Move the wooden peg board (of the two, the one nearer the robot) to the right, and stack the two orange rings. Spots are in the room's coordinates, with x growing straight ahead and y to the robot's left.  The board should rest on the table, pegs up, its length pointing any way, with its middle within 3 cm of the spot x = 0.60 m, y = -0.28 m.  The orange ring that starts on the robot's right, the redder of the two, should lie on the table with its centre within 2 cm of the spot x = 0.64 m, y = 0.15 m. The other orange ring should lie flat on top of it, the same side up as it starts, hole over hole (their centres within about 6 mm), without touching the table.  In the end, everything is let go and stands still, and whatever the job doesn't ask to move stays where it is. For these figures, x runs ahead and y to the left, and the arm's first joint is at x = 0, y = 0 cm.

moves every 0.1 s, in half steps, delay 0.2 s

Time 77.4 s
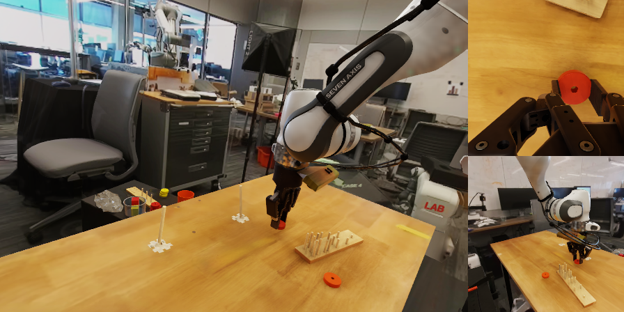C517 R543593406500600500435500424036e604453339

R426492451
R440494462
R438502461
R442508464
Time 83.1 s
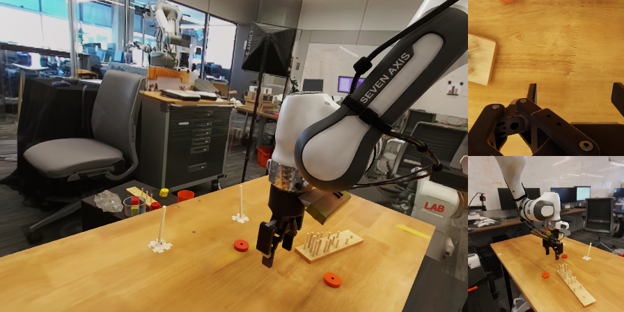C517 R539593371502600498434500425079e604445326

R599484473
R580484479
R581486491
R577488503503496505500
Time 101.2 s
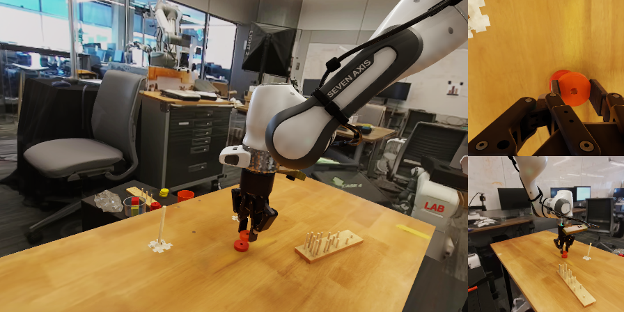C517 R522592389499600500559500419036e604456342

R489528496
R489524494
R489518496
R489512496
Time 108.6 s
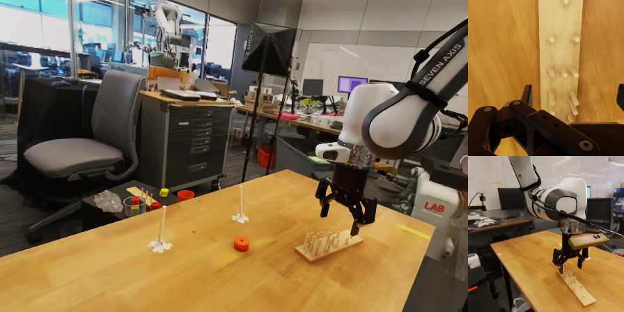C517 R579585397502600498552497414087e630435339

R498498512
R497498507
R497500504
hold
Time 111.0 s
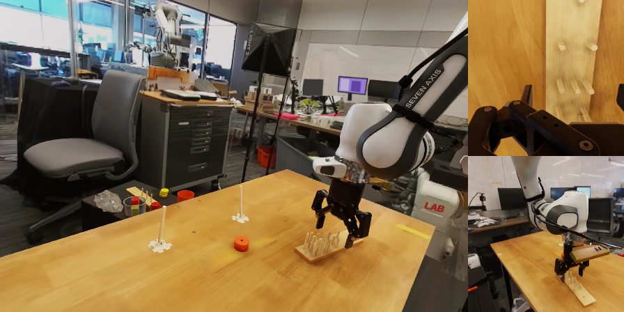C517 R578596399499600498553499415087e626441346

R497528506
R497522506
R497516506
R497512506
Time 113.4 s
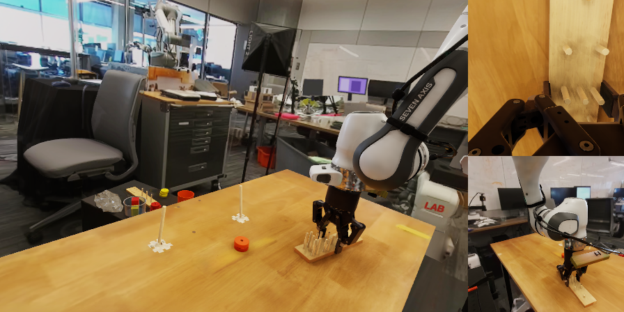C517 R578600400500600499553499415052e624444348

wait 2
R502486498
R502472498
R513456525
R525440550
R539446571
R544458586
R545474592
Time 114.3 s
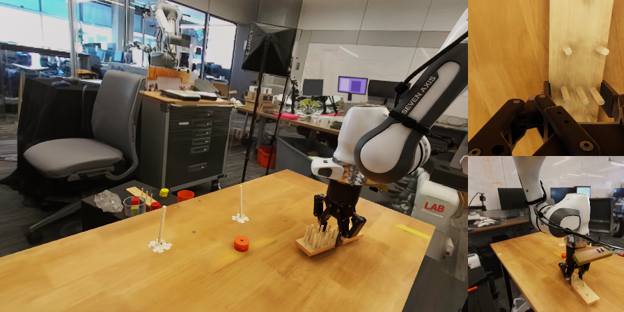C517 R579596403500600501552501414052e626443347

R541490592
R535498590496496499490
R531506592494496501490
R529512593494496501490
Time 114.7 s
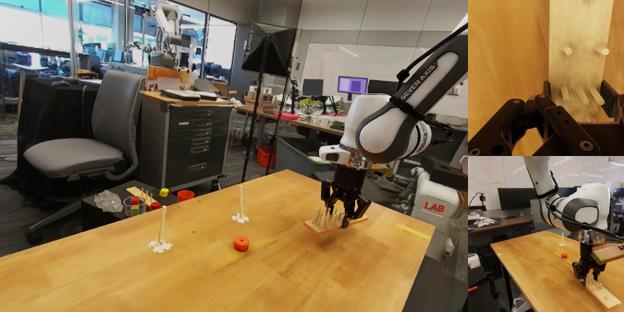C517 R587591417500600502551501414052e631442349

R528516597494496501490
R526516599494496501490
R526516599493496503490
R526518599493496503490
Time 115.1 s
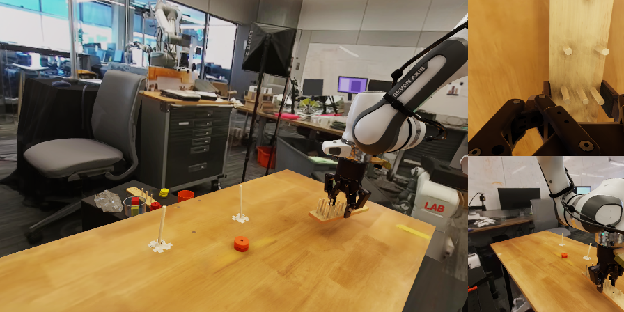C517 R593590430501600502551501414052e633445354

R524518594493496503490
R522524588493496503490
R516528576493496503490
R510530565495496505490
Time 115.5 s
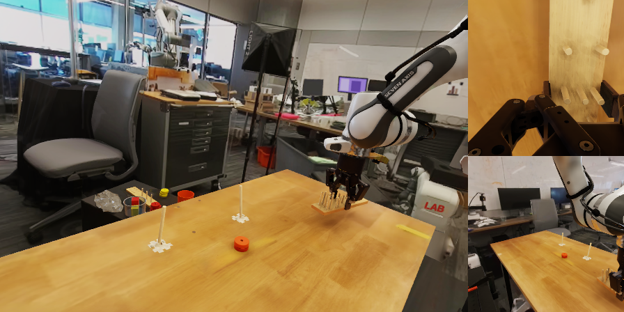C517 R599590443502600502551501414052e635450359

R503530549495496505490
R499532536493496505490
R495534527493496505490
R494534521493496505490
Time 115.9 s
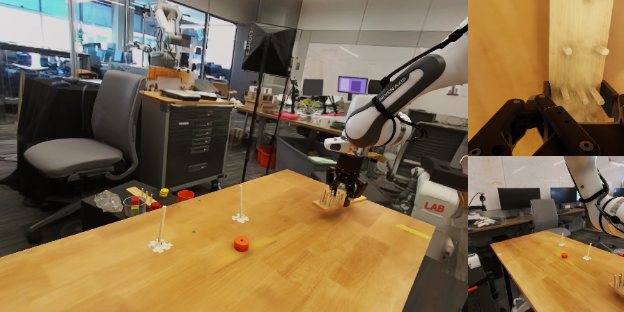C517 R603592452502600502551501414052e636455364

R492532519493496505490
R495530515493498505490
R493530513493498505490
R492530509495498505490
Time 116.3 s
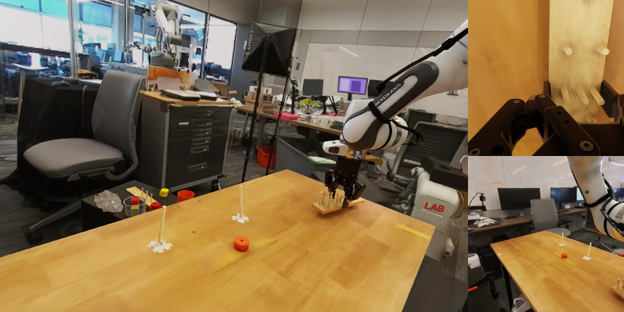C517 R604596454502600502552501414052e636458366

R493528507495498505490
R491522504495496505490
R491518506495496505490
R490514508495498505490
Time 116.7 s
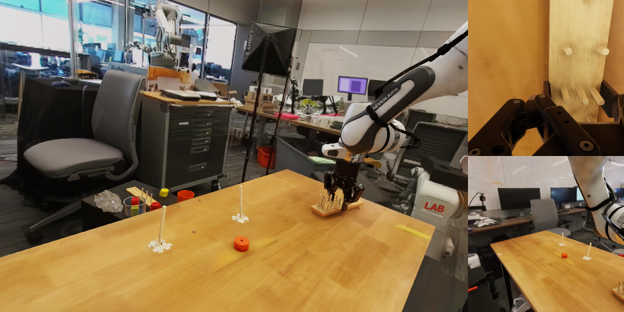C517 R604598455502600501551500414052e636460367

R491512506495498505490
R493512507495498505490
R493512505495498505490
R493510503495498503490
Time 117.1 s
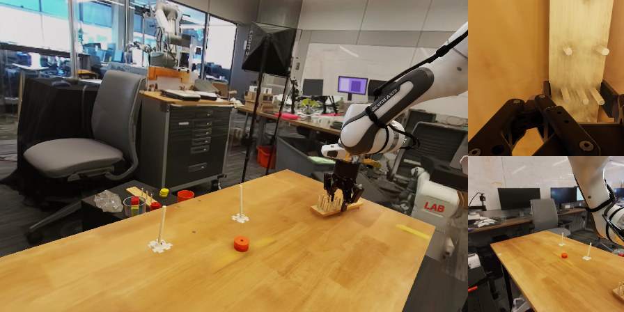C517 R604599455502600501552500414052e636461368

R494508501
R494504501
R494500499
R496498497
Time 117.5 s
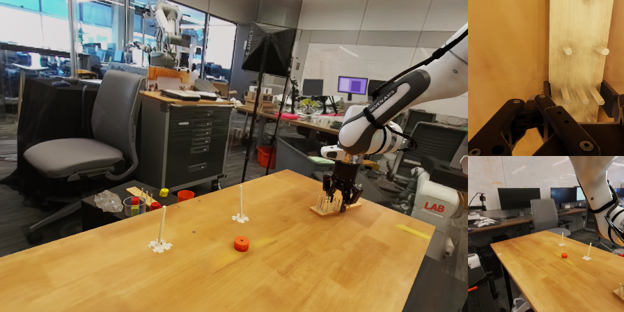C517 R603600456501600500552499415052e636463369

R498498498
hold
hold
hold
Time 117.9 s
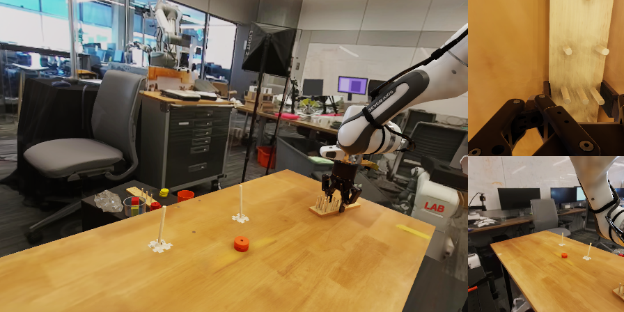C517 R603601456500600499552499415052e636463369

R500498498500500500526
R500498498500500500526
R500498498500500500526
R500498498500500500519
R500498498500500500510
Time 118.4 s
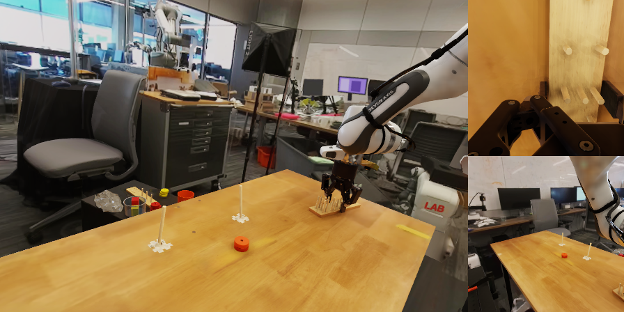C517 R603600456500600499552499415063e636463369

hold
hold
hold
hold
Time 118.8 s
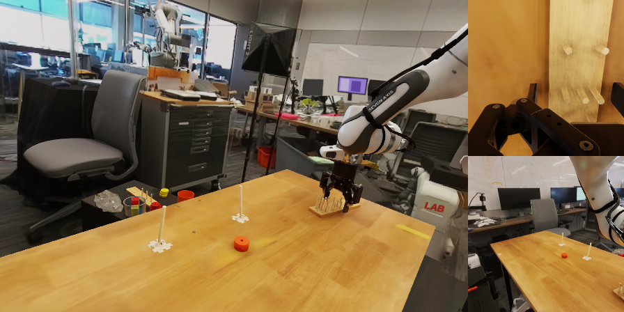C517 R603600456500600499552499415078e636463369

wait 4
R502486498
R502474498
R503444496500500500508
R501416494500500500508
R502396492500500500508
R502386488
R505406487
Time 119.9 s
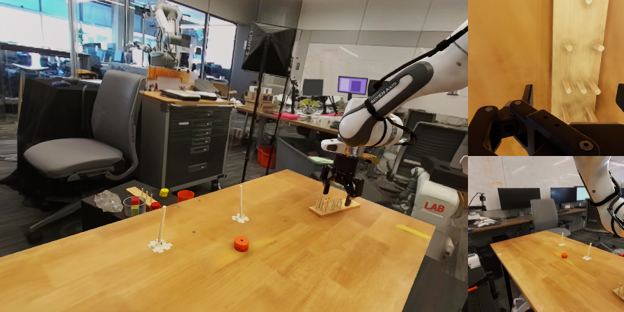C517 R602593457500600500552500415086e637459367

R505430485
R505466485
R505490487
R502504488
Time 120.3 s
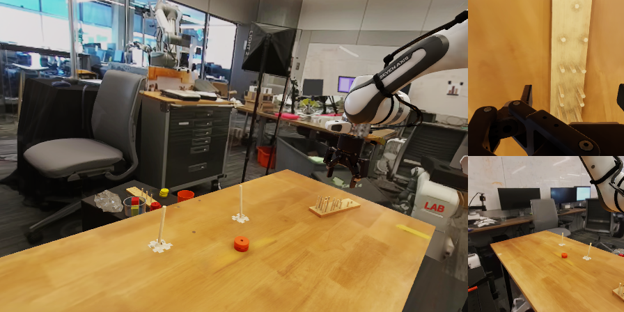C517 R602578457500600500552500415087e638452362

R502508492
R501506494
hold
hold
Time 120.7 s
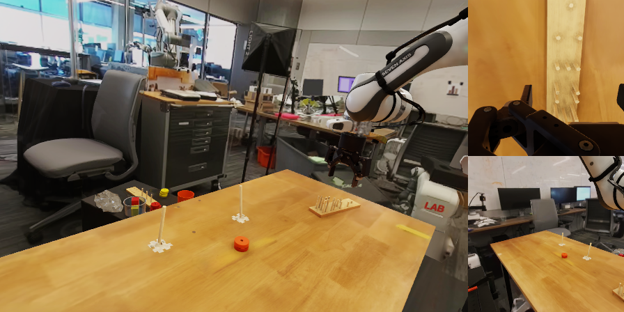C517 R603578456500600499552499415087e639450361

hold
hold
hold
hold
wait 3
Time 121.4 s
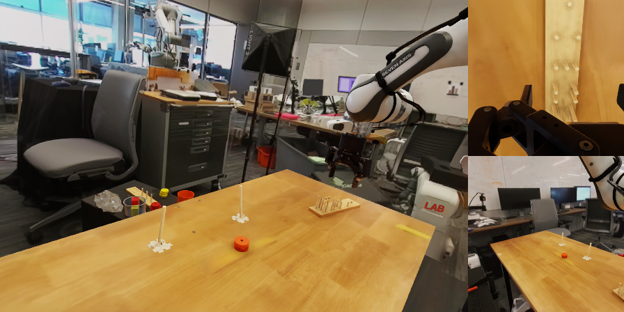C517 R603578455500600499552499415087e639450361

hold
hold
hold
hold
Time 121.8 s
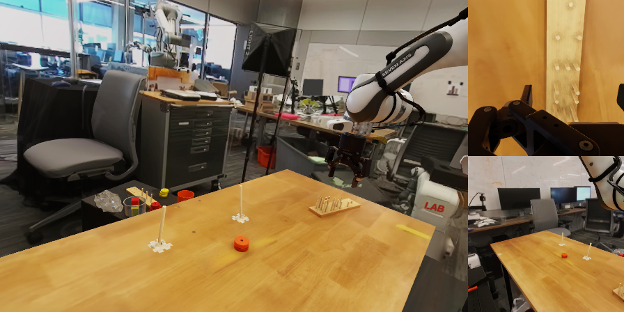C517 R603578456500600499552500415087e639450361

hold
hold
hold
hold
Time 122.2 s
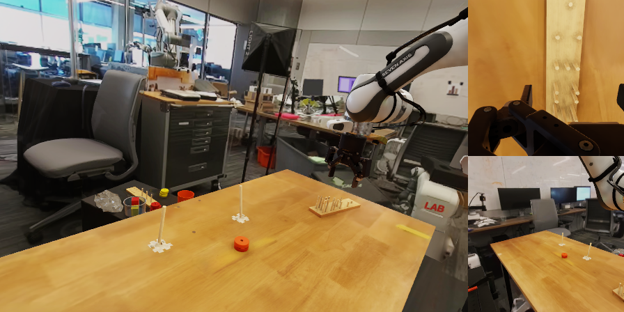C517 R603578456500600499552500415087e639450361

hold
hold
hold
hold
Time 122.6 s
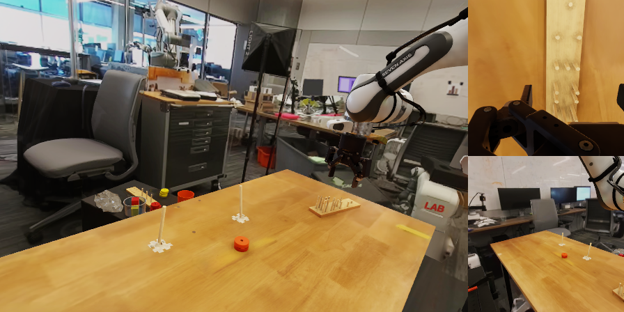C517 R603578456500600499552500415087e639450361

done
